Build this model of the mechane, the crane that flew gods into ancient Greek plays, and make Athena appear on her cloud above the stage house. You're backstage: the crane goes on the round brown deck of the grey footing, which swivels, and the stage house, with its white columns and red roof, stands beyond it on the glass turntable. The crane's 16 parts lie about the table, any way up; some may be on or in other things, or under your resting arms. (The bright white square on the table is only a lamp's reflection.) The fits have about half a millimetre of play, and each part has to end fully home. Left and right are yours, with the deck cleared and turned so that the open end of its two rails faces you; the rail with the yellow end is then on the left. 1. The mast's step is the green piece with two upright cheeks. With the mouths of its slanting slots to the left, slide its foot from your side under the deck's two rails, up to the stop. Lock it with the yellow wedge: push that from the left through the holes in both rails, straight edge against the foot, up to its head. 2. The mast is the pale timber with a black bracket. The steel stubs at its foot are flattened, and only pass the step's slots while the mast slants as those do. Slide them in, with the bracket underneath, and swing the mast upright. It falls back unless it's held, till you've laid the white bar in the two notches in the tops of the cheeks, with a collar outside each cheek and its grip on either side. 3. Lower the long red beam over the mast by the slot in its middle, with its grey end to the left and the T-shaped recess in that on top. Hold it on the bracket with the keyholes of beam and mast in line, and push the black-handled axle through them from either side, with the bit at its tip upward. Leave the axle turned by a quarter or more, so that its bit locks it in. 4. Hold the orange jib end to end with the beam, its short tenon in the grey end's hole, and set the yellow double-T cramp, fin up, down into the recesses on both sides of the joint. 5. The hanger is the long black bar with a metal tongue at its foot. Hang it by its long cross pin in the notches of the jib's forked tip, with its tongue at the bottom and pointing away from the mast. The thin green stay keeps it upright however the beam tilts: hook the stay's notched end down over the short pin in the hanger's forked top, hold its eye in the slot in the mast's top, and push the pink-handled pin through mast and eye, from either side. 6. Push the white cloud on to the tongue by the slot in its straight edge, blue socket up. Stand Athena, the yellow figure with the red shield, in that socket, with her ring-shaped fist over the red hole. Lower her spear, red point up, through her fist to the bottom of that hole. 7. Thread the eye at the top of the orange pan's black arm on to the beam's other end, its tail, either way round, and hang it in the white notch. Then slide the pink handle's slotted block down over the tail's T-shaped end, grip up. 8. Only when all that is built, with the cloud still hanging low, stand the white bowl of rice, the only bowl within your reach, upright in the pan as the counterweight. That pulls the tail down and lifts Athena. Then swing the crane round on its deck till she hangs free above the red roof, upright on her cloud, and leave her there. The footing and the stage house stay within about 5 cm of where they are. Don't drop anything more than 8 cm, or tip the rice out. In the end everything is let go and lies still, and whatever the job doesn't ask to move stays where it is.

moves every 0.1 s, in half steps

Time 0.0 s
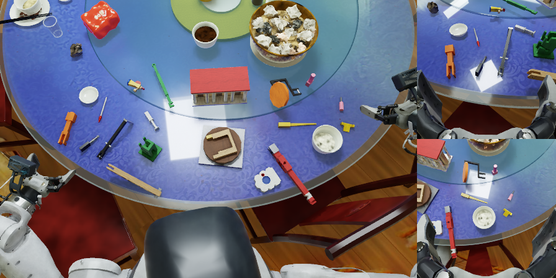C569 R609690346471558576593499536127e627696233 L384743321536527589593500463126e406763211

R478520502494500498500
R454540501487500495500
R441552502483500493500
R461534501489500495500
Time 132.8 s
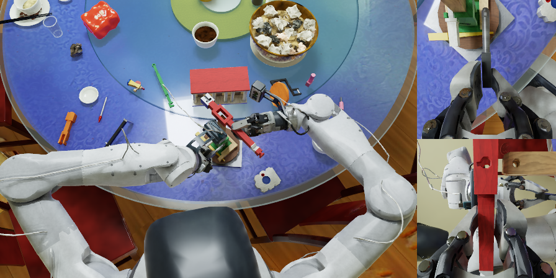C569 R515718335402500481500600499019e606695279 L500749323538586533567499426011e400678289

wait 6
R502504501
R503506503500498500490
R502510501
R499510502
R500510500
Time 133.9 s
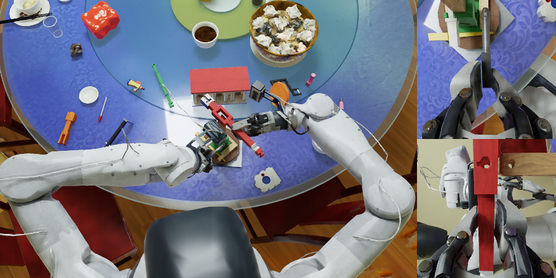C569 R515720335402500480500600499019e606696280 L500749323538586533567499426011e400678289

R500510500
R500512500
R500516500
R500516500
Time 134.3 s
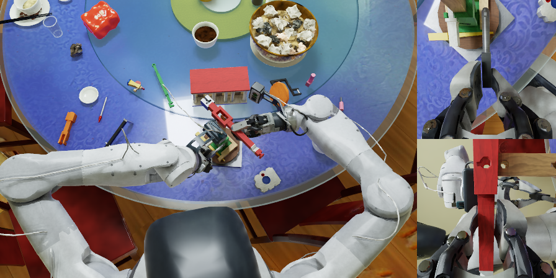C569 R515722335402500480500600499019e606696280 L500749323538586533567499426011e400678289

R500516500
R500516500e493494506
R500516500e493494506
R502516501
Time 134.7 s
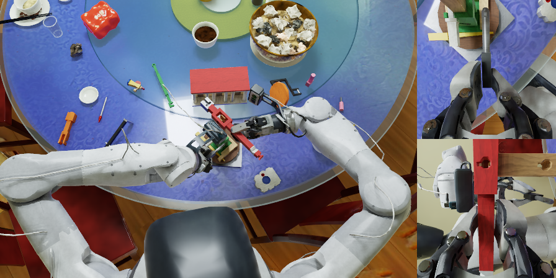C569 R515725335402500480500600499019e605696281 L500749323538586533567499426011e400678289

R502514501
R500514500496500498490
R501516498
R501516498495500496490
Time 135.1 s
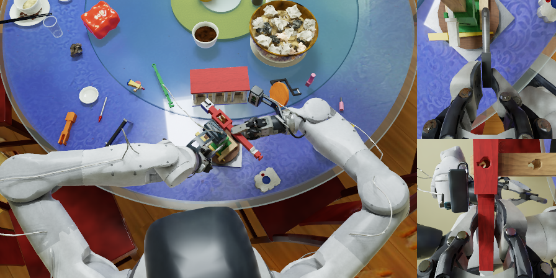C569 R515727335402501480501600498019e604697281 L500749323538586533567499426011e400678289

R500514500495500496490
R500512500495500496490
R500514500495500496490
R500514500
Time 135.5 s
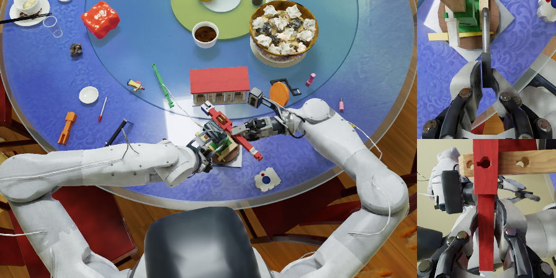C569 R515729335402503479504600495019e604697282 L500749323538586533567499426011e400678289

R500514500497500497490e491492505
R500518500495500496490e491490505
R503512499495500496490
R503512499495500496490
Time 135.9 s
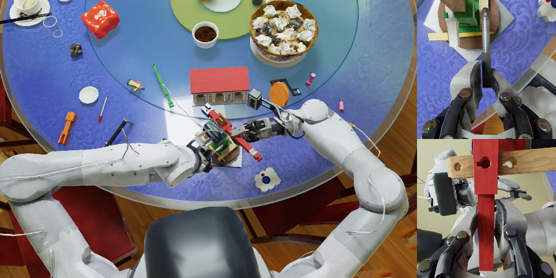C569 R515732335402504479506600493019e603696283 L500749323538586533567499426011e400678289

R500512500495500496490
R500510500
R500512500497500497490
R500518500495500496490
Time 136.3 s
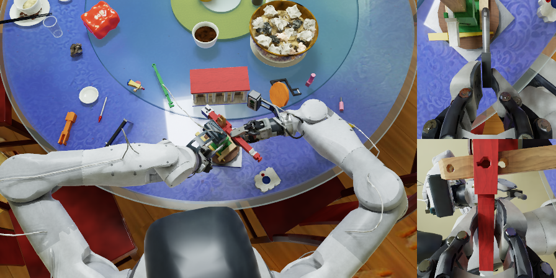C569 R515734335402506479508599491019e602696283 L500749323538586533567499426011e400678289

R500514500
R502514501
R500516500
R501516498
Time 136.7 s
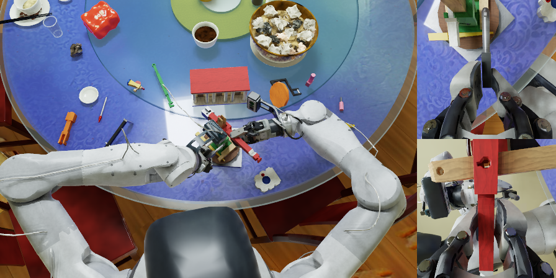C569 R515736335402506479509599490019e602697284 L500749323538586533567499426011e400678289

R501510498
R500506500
R500504500
hold
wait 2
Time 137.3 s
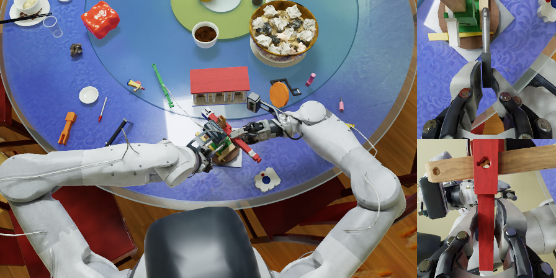C569 R515737335402507479509599489019e602697284 L500749323538586533567499426011e400678289

hold
hold
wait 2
L484482519
L466466540
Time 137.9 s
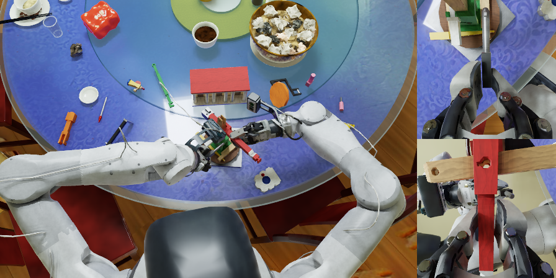C569 R515737335402507479509599489019e602697284 L498748325538587532566499425011e399678288

L463460548498498499490
L470466537
L483480521
L494490508
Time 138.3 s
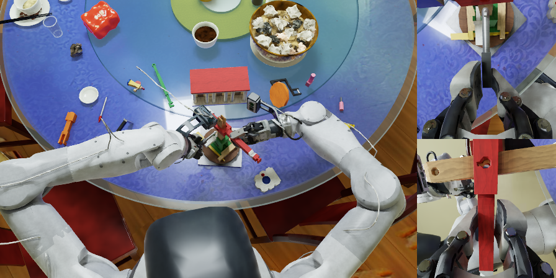C569 R515737335402507479509599489019e602697284 L493743331538587532567498425011e396676285

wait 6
R501500498
R501502498 L501498503503498499490
L499500502
L500500500
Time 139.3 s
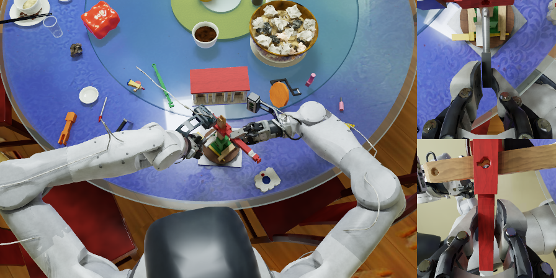C569 R515737335402507479509599489019e602697284 L493742331538587533567499426011e396676285

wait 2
L502502501
hold
L504502502
L507502505
L508502506
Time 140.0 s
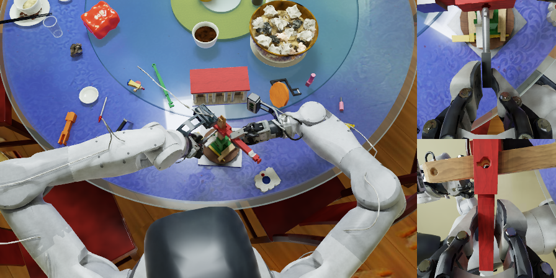C569 R515737335402507479509599489019e602697284 L494742332538586533567499426011e397676285

L507502505
L508502507
L510502508
L510502508
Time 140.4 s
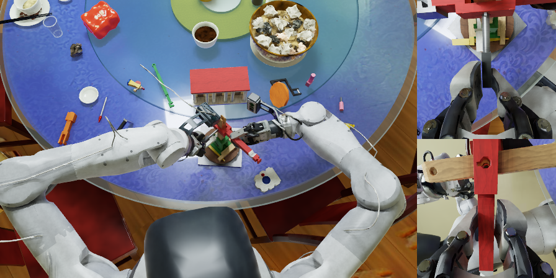C569 R515738335402507479509599489019e602697284 L495742333538586533567499426011e398676286

L510502508
L510502508
L508502507
L510502508
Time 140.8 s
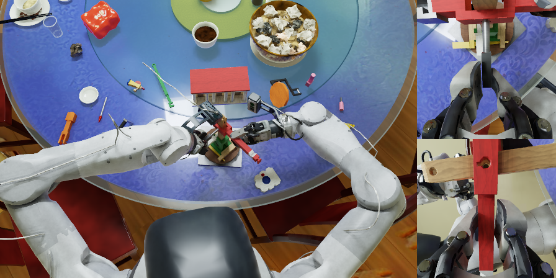C569 R516737335402507479509599489019e602697284 L497742334538586533567499426011e400676288

L511502511
L508502507
L508502507
L510502508
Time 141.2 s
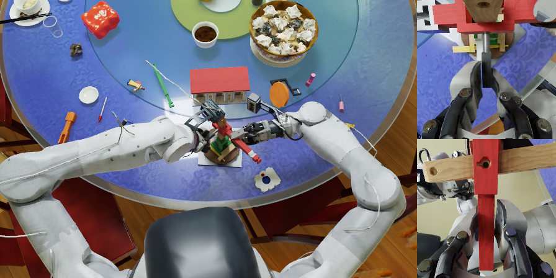C569 R515737335402507479509599489019e602697284 L499742336538586533567499426011e402676289

L510502508
L510502508
L509502510
L508502507
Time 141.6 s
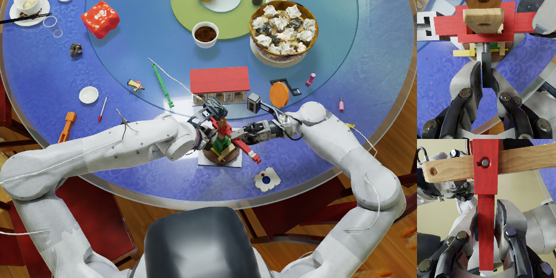C569 R515737335402507479509599489019e602697284 L500742338538586533567499426011e404676290

L508502507
L509502510
L509502510
L505502504
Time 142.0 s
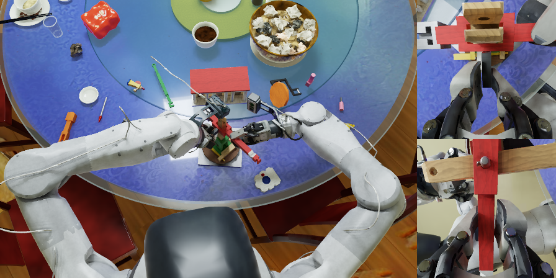C569 R515737335402507479509599489019e602697284 L502742339538586533567499426011e405676291

hold
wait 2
L500502500500500500516
L500502500500500500516
L500502500500500500513
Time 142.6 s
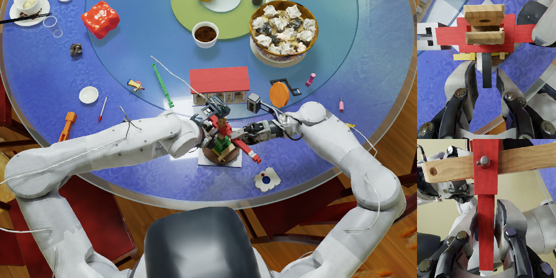C569 R515737335402507479509599489019e602697284 L502742339538586533567499426024e406676291

hold
hold
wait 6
L492482494
L484464487
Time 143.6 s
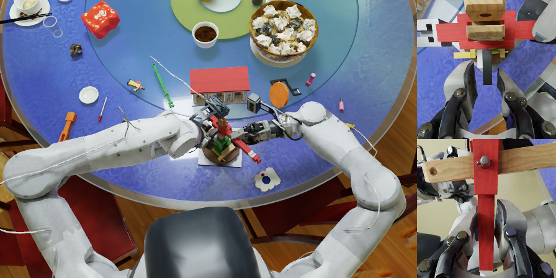C569 R515737335402507479509599489019e602697284 L501741338538587533567499426025e404676290

L483450484
L483450482
L471478471503500497500
L459506462505500493500
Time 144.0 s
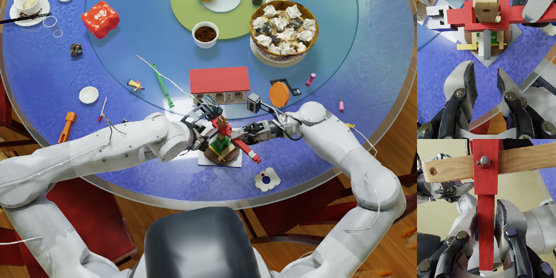C569 R515737335402507479509599489019e602697284 L496734334539585535567499426025e398674285

L457522458504502495500e439530469
L469518470e461524480
L495508487511500485500
L509502504521500474500
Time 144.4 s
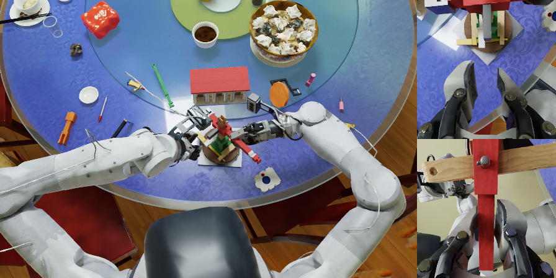C569 R515737335402507479509599489019e602697284 L492736331546579541567499426025e389679280

L507508503522500472500
L507510503522500472500
L506512500522500472500
L508512501522500472500
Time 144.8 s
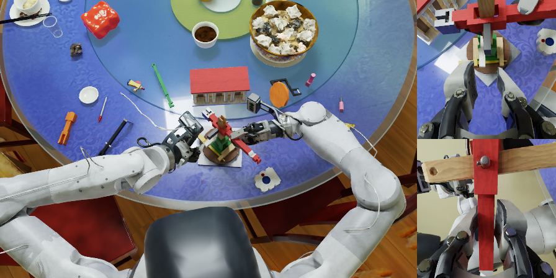C569 R515737335402507479509599489019e602697284 L494736333561558554567499425025e382688276

L507512503522500472508
L506514502522498472508
L506516502520498472505e486558488
L507516503520500472500e490558492
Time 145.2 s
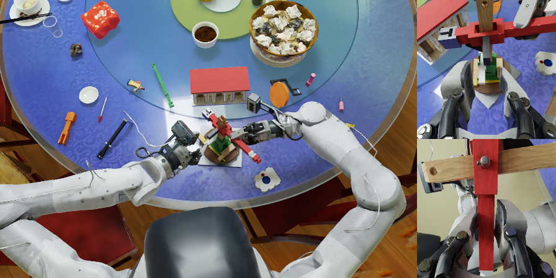C569 R515737335402507479509599489019e602697284 L497737334571532563567499425033e378698273

L507514505520500473500
L504516506518500477500
L505514504511500483500
L505514504511498483500
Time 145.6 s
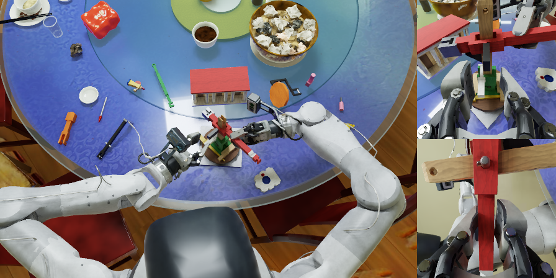C569 R515737335402507479509599489019e602697284 L498737335574510566566498425033e379706273

L508508507520498478500
L505514504512500486500
L501514503
hold
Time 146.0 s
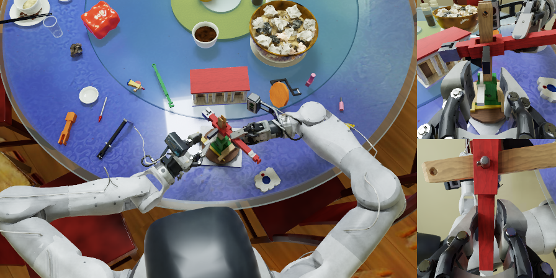C569 R515737335402507479509599489019e602697284 L499739336575499567567499425033e381710275

hold
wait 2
L507500509
L515500515
L517500516
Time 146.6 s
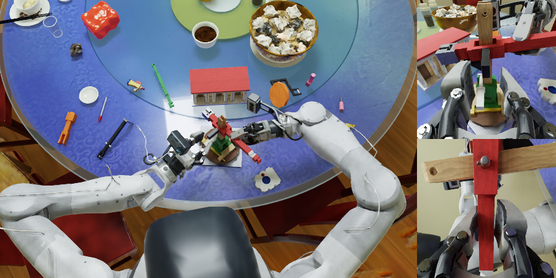C569 R515737335402507479509599489019e602697284 L501739338575499566566498425033e382711276

L512498513
L508498512502500501500
L509498510
L509498510
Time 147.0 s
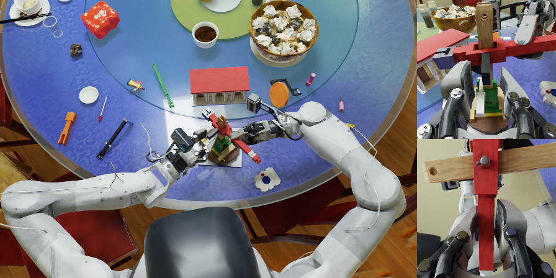C569 R515737335402507479509599489019e602697284 L503739339575499566566499425033e384712279

L509498510
L509498510
L506498507500500500467
L500498504500500500467
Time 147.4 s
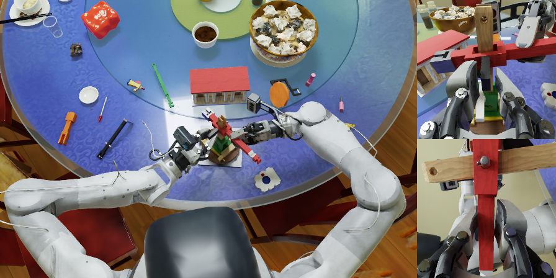C569 R515737335402507479509599489019e602697284 L504739341575499566566499425015e385712280

L499498502500500500480
L499496502500500500490
L499496502500500500490
L499498502500500500490
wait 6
L500498500529498525490
L500498500559498552490
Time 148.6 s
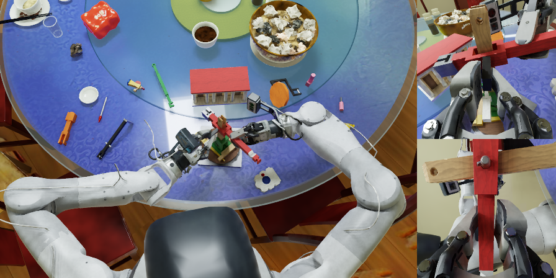C569 R515737335402507479509599489019e602697284 L504739341575499566565519427011e386709281

L500498500566500560490
L500500500566500560490e518452520
L501500498566500560490e522454520
L501500498565500557490
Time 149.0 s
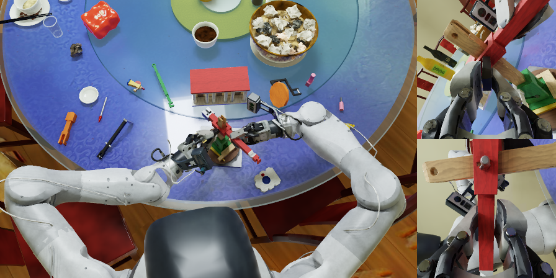C569 R515737335402507479509599489019e602697284 L504739341575499566543576452011e390699286

L501500498567500558490
L501500498566502560490e530454517
L500500500566502560490e519472508
L500500500565500557490
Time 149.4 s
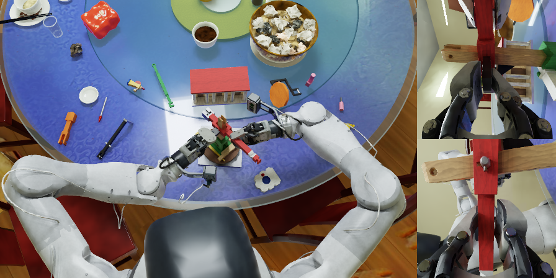C569 R515737335402507479509599489019e602697284 L504739341575499566502600498011e397689289

L502502501565498557490
L501502498566500560490
L501502498566500560490e523476507
L501502498566500560490e522480505
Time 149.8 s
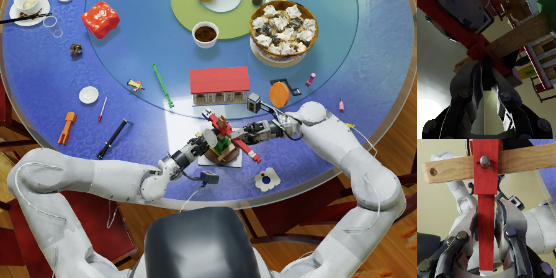C569 R515737335402507479509599489019e602697284 L504739341575499566461580546011e403682291

L501502498537500532490
L500502500508500507490
hold
hold
R500500500500500500516
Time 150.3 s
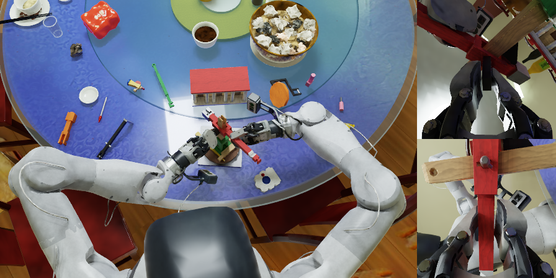C569 R515737335402507479509599489020e602697284 L504739341575499566454571553011e405681292

R500500500500500500516
R500500500500500500513
hold
hold
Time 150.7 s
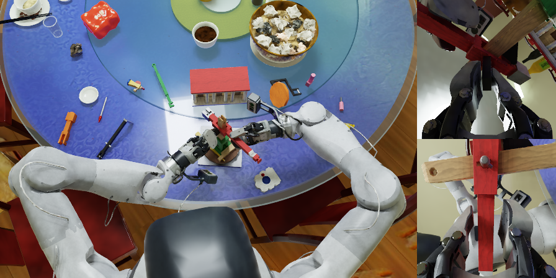C569 R515737335402507479509599489033e602697284 L504739341575499566454571553011e405681292

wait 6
R520498504
R542496509
R553496518
R553498518
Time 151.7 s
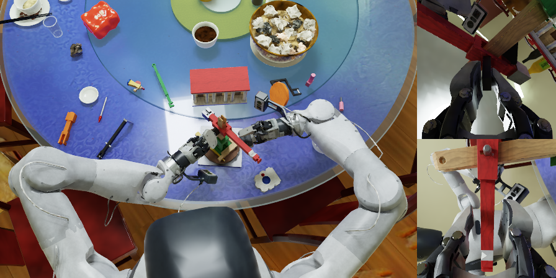C569 R523737336403507478509599489033e603697282 L504739341575499566454571553011e405681292

R532502522513506490500
R511504526524512479500
R502494527529510477500
R504494523529510477500
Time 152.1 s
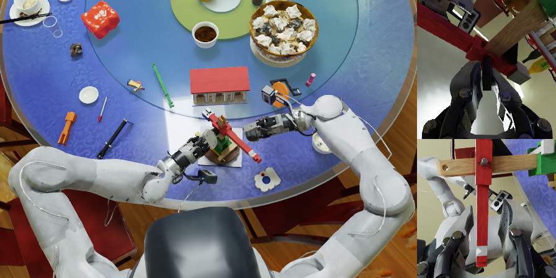C569 R526738341404523488523597504033e604692280 L504739341575499566454571553011e405681292

R501498524530510475500
R500496522529510477500
R501496524529510477500 L502502496500490500490
R500496522527510476500 L504502495500482500490
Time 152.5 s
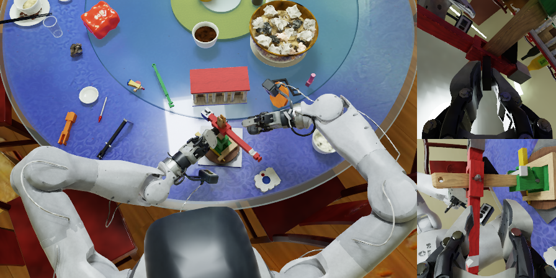C569 R526738347409541502541589521033e605684276 L504739341572499570451571551011e406682293

R500496522527508476500 L507502492498480499490
R499496517524508479500 L507500494498480499490
R499498513517506485500 L505500493498486499490
R499498508513504488500 L505500493498490499490
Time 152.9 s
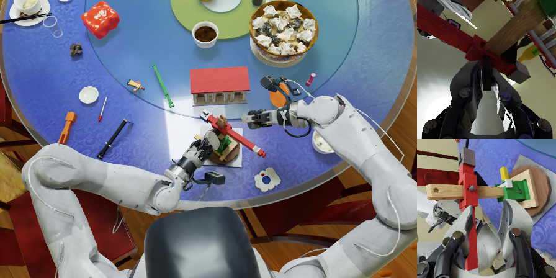C569 R526738351416552514553578532033e604678273 L505739340562499578445571544011e409685295

R500500511513504488500 L504500495498488499490e498530506
R500498511514504486500 L506500496500488500490e496538505
R500500511513504488500 L503500497499488497490
R500498504507502494500 L503500497499484497490
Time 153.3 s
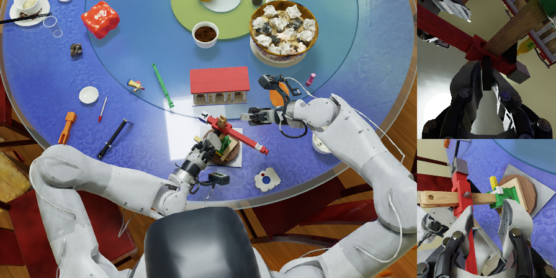C569 R526738353420557522560571537033e603675271 L505739340555499584441571539011e410690296

L506500496498480499490
L506500496498488499490e506538507
L503500497e492528499
hold
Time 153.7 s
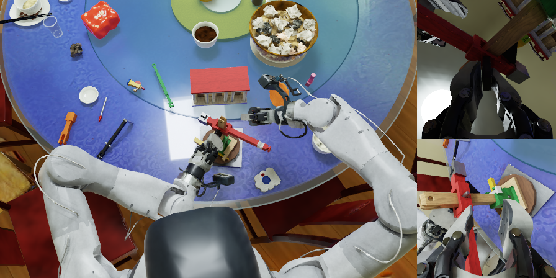C569 R526738353421557522561570537033e603674271 L506739339549499587439571535011e412695298

hold
L499500502500498500516
L499500502500498500516
L500498500501500498513
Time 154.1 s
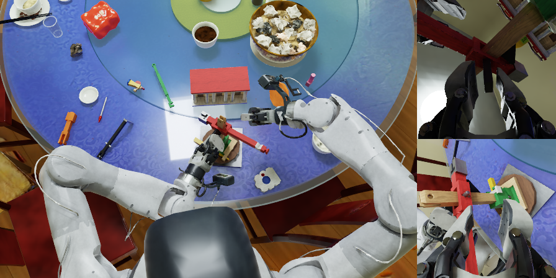C569 R526738353421557522561570537033e603674271 L506739339549500587438571534024e412696298

L499494502
L499496502
L498496504
L498496504
L499496502
L499496502
L499496502
L499496502
L499496502
L499496502
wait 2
R526508511499506493500 L492498488
R553516524497512486500 L486498475
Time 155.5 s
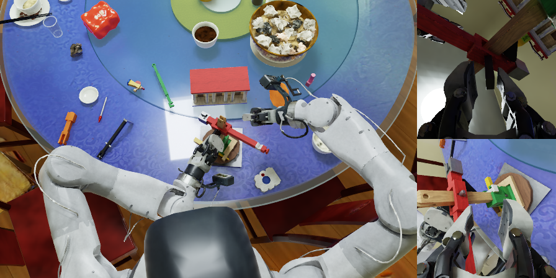C569 R529739354423560523564569534033e603674271 L505738338548499588439571535025e411697297

R565516531498512484500 L484504470
R568514530497512486500 L483506467e463540485
R570516531495514485500 L481506466e454550481
R566516529496514483500 L480508470
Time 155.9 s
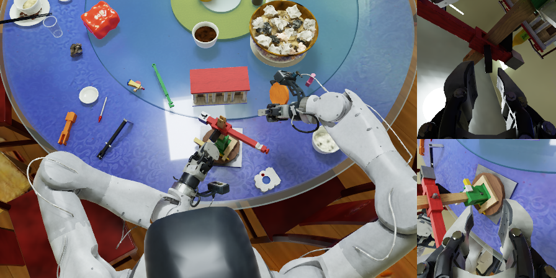C569 R543743360433569527574562526033e603673270 L502739332549499587439571535025e405702295

R566520525498512484539 L492502482
R569522522497512486539 L499502493e479530487
R569522522495512485526 Le475538483
R568526519496512483508 L496502500
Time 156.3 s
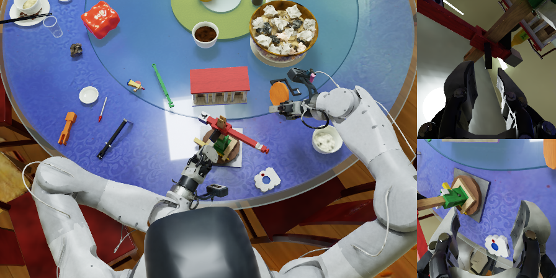C569 R556747364443576530582554518070e602673271 L501739330549499587439571535025e402707293

R569528517496512483500
R567528515495512485500 Le486524488
R568528513495512485500 Le483532484
R570528509495512485500
